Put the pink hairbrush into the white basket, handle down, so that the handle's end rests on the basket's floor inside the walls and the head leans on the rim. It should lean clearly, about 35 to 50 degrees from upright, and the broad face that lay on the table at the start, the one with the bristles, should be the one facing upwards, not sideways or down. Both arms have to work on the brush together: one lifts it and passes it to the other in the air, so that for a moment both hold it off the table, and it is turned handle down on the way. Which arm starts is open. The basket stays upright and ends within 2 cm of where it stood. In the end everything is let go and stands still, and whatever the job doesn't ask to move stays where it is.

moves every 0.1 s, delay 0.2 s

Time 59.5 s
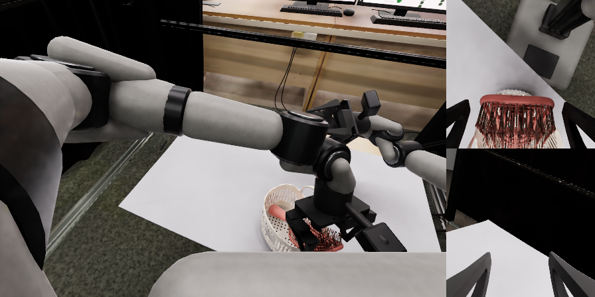C546 R553587357400493494497462593055e610566278 L549607289509593464406497467088e456534306

hold
L498483505
L497465510
L497454513
L495455509
L495456506
L495455508
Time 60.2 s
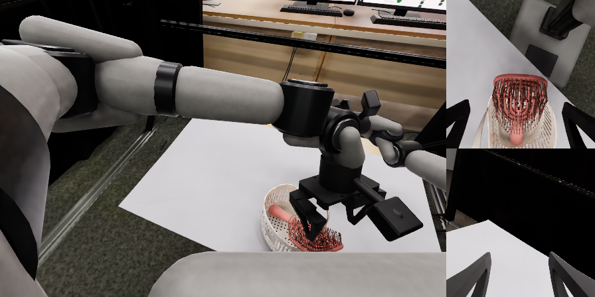C546 R553587357400493494497462593055e610566278 L549591293510593464406497466088e454529305

L496474504
L497493501
L497503497
L498502498
L498502498
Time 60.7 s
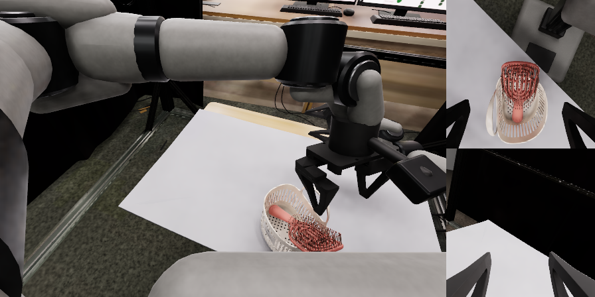C546 R553587357400493494497462593055e610566278 L548579296510593465406498466088e453522304

L498502498
L499502499
hold
hold
hold
hold
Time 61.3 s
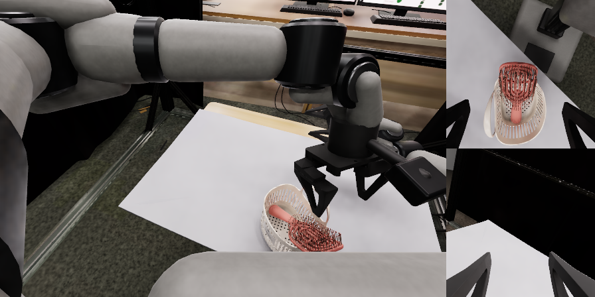C546 R553587357400493494497462593055e610566278 L548579295510593465406497466088e453522304

hold
hold
hold
hold
hold
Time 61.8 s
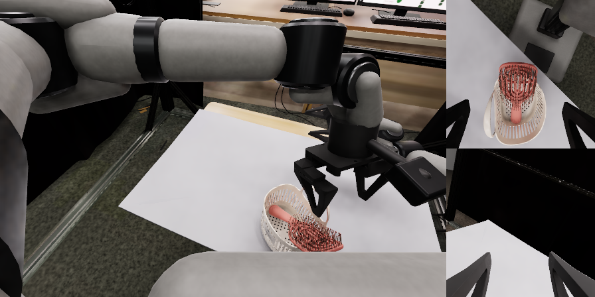C546 R553587357400493494497462593055e610566278 L548579295509593465406497466088e453522304

hold
hold
hold
hold
hold
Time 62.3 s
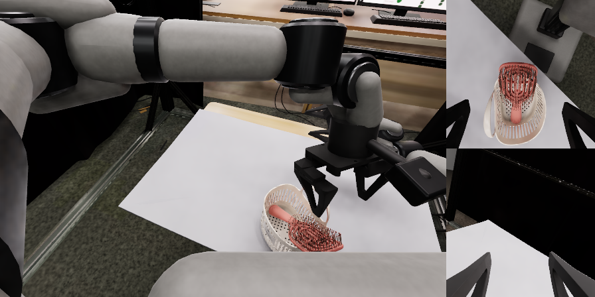C546 R553587357400493494497462593055e610566278 L548579295509593465406497466088e453522304

done
